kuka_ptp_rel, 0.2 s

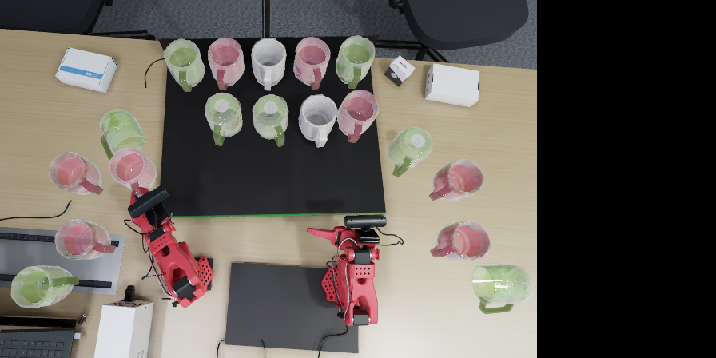R joints -4 -94 78 81 81, 112 -179 51, 42 3 -91, -11 -99 -8, 116. L joints -38 -56 81 2 -88, 171 322 89, 69 56 -46, -63 78 1, 12. Camera 2 0 919, 25 1 -97, 6 -100 0

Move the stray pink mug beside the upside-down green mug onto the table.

L: PTP_REL {A1 0.17, A2 5.33, A3 0.42, A4 -5.78, A5 0.30}
L: GRIP(0.0)
